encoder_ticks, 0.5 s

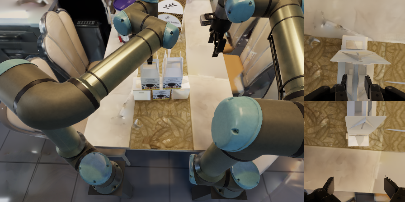R joints 85 -89 82 -83 -90 82, 504 -201 368, 0 0 -100, 100 6 0, 88. L joints 55 -85 87 -92 -91 52, 505 90 300, -1 0 -100, 100 6 -1, 34. Camera -146 49 942, 53 3 -85, 3 -100 -2
3012,1035,2977,1108,1022,2984,88,2669,1082,3040,998,1016,2639,34

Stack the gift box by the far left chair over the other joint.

3012,1035,2977,1108,1022,2984,87,2667,1079,2988,1050,1018,2637,88
